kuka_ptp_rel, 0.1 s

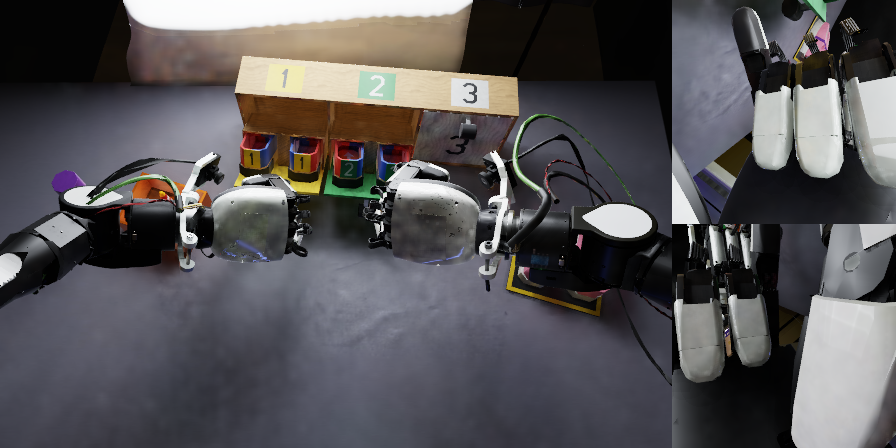R joints -25 -63 61 -78 31 -50, 465 -38 133, 25 19 -95, 3 -98 -18, 40, tips 39 104 69, 43 39 74, 22 73 5, 37 71 -9, 48 71 -25. L joints 42 -64 85 69 -61 58, 478 144 66, 5 -12 -99, -9 -99 12, 44, tips 44 -107 72, 44 -37 75, 22 -72 11, 34 -72 -3, 47 -70 -18. Camera 173 51 726, 40 1 -92, 2 -100 0

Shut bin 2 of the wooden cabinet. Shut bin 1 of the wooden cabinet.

R: PTP_REL {A1 -1.18, A2 -2.12, A3 -0.11, A4 3.07, A5 -2.08, A6 -3.56}
R: GRIP(46.1)
L: PTP_REL {A1 -0.13, A2 -1.42, A3 2.18, A4 0.21, A5 -0.56, A6 -0.34}
L: GRIP(50.4)
